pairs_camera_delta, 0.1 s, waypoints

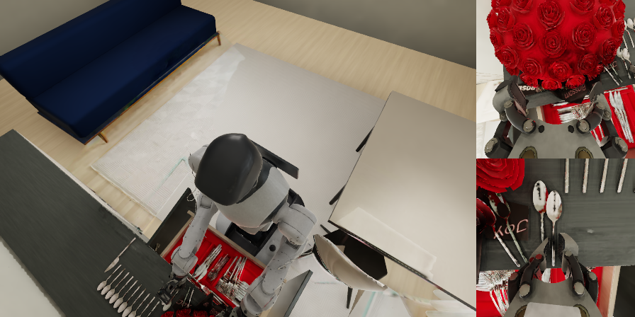R -315 645 1125, -31 82 48, -82 -49 31, 15. L -53 714 922, -59 78 18, -68 -61 40, 121. Camera 1398, 0 -53 -85

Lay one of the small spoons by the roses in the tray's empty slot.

R: position x=+0 y=+1 z=+2 rotation rx=+0.1 ry=-0.1 rz=+0.0 grip=-3
